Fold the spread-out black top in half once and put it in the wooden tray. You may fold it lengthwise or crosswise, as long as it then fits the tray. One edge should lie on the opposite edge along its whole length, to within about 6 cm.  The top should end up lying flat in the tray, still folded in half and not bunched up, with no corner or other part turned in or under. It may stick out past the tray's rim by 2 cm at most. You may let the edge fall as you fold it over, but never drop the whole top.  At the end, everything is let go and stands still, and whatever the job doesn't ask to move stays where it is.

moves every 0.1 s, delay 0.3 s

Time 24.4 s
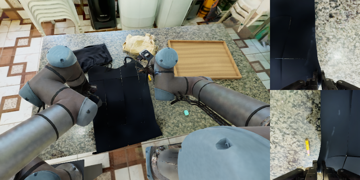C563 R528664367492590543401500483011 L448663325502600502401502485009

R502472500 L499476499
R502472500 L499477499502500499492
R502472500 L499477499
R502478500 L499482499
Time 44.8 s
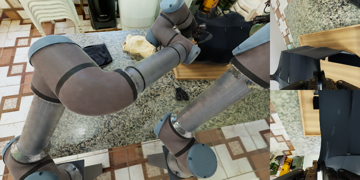C563 R678620427496576564400498496010 L591625396570569521428568516009

R499499495 L501498494
R499499495499500500490 L501498494499500500492
R499498495 L501498495
R499498496 L501499496
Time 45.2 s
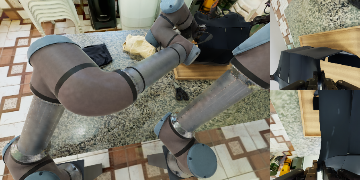C563 R678620426496577564400498496010 L591626395570569521428568516009

R499497497 L500499497
R499497497 L500499498
R499497498 L500499498
R499497498 L500499499
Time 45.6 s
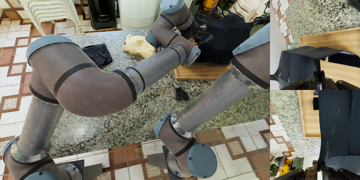C563 R678620425496577563400498496010 L592626394570569520428568515009

R499497499
R499498499
hold
hold
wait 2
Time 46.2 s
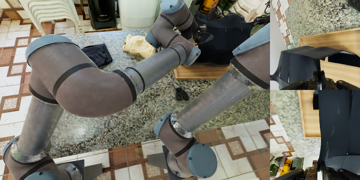C563 R678620425496577563400498496010 L592625394570569520428568515009

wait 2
R500505504 L500504504
R500509508 L500509508
R501513511 L500514511
R500517514501500500490 L500518514501500500492
R501517516502500500490 L500520516
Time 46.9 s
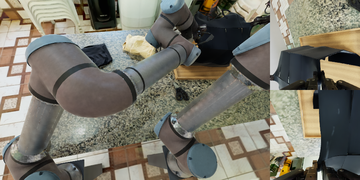C563 R677620425496577563400499496010 L592625394570569520428568515009

R501517516 L500520516502500500492
R500517517503500500490 L500520517503500500492
R500516518503500501490 L500519518503500500492
R500515518504500500490 L499519520504500500492
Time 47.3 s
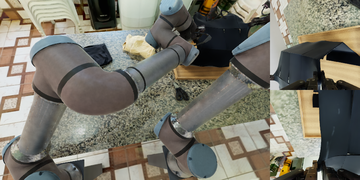C563 R678623427496577564400499496010 L592629396570569520428568516009

R500515519504500501490 L499519520504500500492
R500514519504500500490 L499519521504500500492
R500513519504500500490 L499518520504500500492
R499512520504500500490 L499517521504500500492
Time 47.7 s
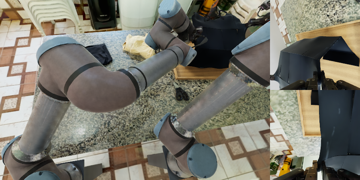C563 R678627431496575566400499496010 L592633400570568522429568517009

R499510520504500500490 L499516522504500500492
R499509521505500500490 L499515523504500500492
R499509521505500501490 L499515523505500501492
R499508522505500501490 L499514523505500501492
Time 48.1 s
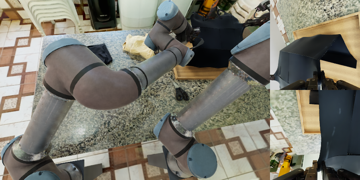C563 R678630435496573568400499496010 L592637405570567524429567520009

R499508521505500501490 L499514523505500501492
R499507522505500500490 L498513523505500500492
R499505522506500500490 L498512524506500500492
R499504522506500500490 L498511525506500500492
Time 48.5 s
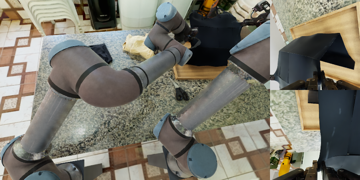C563 R677631440496570571400499496010 L592640410570566527428566522009

R499503522506500500490 L498511525506500500492
R499503522506500500490 L498510525506500500492
R499503522506500500490 L498510525506500500492
R499502523506499500490 L498509525506500501492
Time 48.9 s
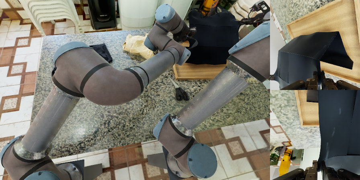C563 R677633445496567574400499496010 L591642415570565530428565525009

R499501523505499500490 L498509525505500501492
R498500524505499499490 L498508526505499501492
R498499524504500499490 L498508526504499500492
R498500520504500499490 L498507521503499500492
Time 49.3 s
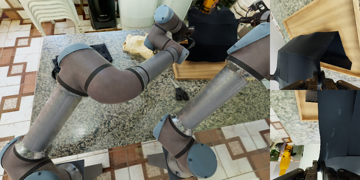C563 R677633450496563577400499496010 L591644421570564533428564529009

R499502509500500499490 L498506509500500500492
R499505499497500500490 L499505498496500500492
R500508490494500500490 L499505488494500500492
R500510485492500500490 L500504481492500500492
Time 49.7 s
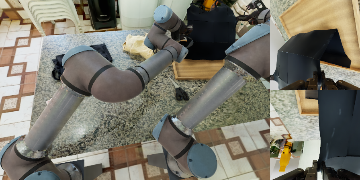C563 R677632455496561580400500495010 L591645427570562536428563530009

R500508481491500499490 L500502477491500500492
R500506484492500499490 L501500480492500500492
R501508483492500499490 L501502480492500500492
R501509483493500500490 L501504480492500500492
